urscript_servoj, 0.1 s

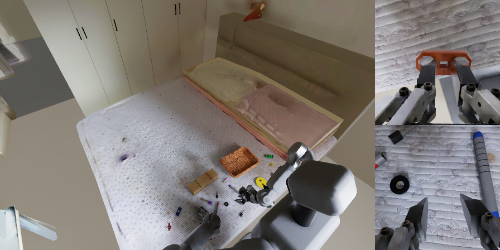R joints -2 41 -92 120 97 10 60, 320 -136 55, 48 9 -87, 18 -98 0, 41. L joints -9 -35 90 -118 -123 25 -54, 242 211 55, -1 1 -100, -27 -96 0, 18. Camera 41 520 1495, 56 -40 -73, -58 -81 0
servoj([-0.0343, 0.7096, -1.6050, 2.0915, 1.7009, 0.1829, 1.0501]) # right
rq_move(135) # right
servoj([-0.1625, -0.6083, 1.5789, -2.0610, -2.1388, 0.4305, -0.9360]) # left
rq_move(204) # left

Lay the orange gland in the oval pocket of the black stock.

rq_move(132) # right
servoj([-0.2053, -0.5363, 1.6248, -2.0849, -1.9874, 0.5788, -0.8296]) # left
rq_move(255) # left
